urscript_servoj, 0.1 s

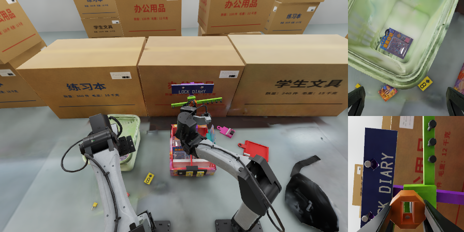R joints 39 98 72 32 58 79, 453 -18 340, 94 -33 5, 2 -12 -99, 35. L joints 25 73 87 -78 1 2, 247 313 273, 42 17 -89, 38 -92 0, 95. Camera -71 69 822, 68 1 -73, -1 -100 -2
servoj([0.6792, 1.7189, 1.2568, 0.5590, 1.0082, 1.3773]) # right
rq_move(163) # right
servoj([0.4356, 1.2671, 1.5249, -1.3623, 0.0158, 0.0385]) # left
rq_move(7) # left

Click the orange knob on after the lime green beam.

servoj([0.6711, 1.7368, 1.2727, 0.5334, 0.9962, 1.3823]) # right
rq_move(193) # right
rq_move(6) # left
